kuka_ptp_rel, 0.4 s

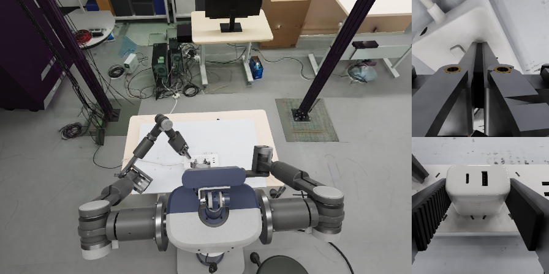R joints -44 107 7 -90 -2 108 83, 425 32 64, 71 -1 -71, -2 -100 0, 48. L joints -126 -92 130 -85 -48 105 -114, 466 104 44, -21 -37 -90, 87 -49 0, 0. Camera -159 29 1236, 54 -3 -84, -6 -100 -1

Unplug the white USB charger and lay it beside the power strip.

R: PTP_REL {A1 2.71, A2 0.58, A3 2.22, A4 -3.06, A5 1.59, A6 4.17, A7 -2.55}
R: GRIP(3.6)
L: PTP_REL {A1 0.20, A2 0.10, A3 0.16, A4 -0.11, A5 0.10, A6 -0.15, A7 0.30}
